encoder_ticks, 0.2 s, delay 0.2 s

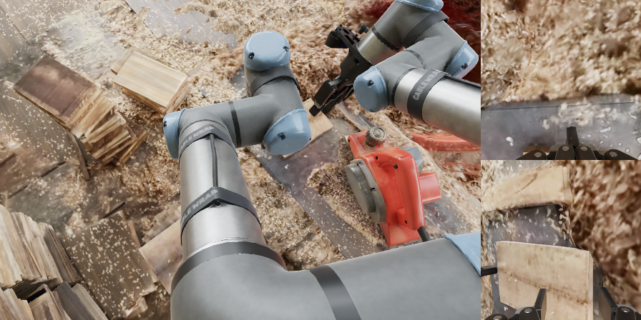R joints -64 -130 -84 -57 125 -2, 615 54 27, -27 51 -82, 38 -72 -57, 53. L joints -82 -111 -109 -56 88 -111, 540 194 20, -9 -5 -99, 88 46 -10, 0. Camera 194 281 811, 37 -3 -93, -9 -100 0
1324,564,1092,1403,3470,2020,53,1111,789,810,1410,3046,788,0

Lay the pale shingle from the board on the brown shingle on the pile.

1331,565,1088,1410,3470,2029,52,1103,783,817,1408,3046,780,0
